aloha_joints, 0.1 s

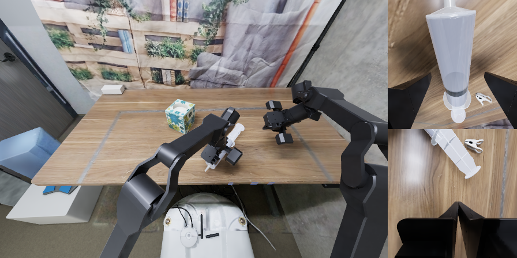R joints -13 130 116 -59 -22 -106, 511 -299 105, 35 31 -88, 92 6 39, 0. L joints -38 139 120 -52 -1 -174, 436 -88 42, 27 -19 -94, 69 72 6, 86. Camera 95 21 554, 68 1 -73, 0 -100 -1
[-0.670, 2.429, 2.103, -0.909, -0.024, -3.031, 1.00, -0.225, 2.267, 2.031, -1.035, -0.385, -1.856, 0.00]

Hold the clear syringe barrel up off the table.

[-0.670, 2.468, 2.112, -0.877, -0.026, -3.033, 0.83, -0.225, 2.267, 2.031, -1.035, -0.385, -1.856, 0.00]
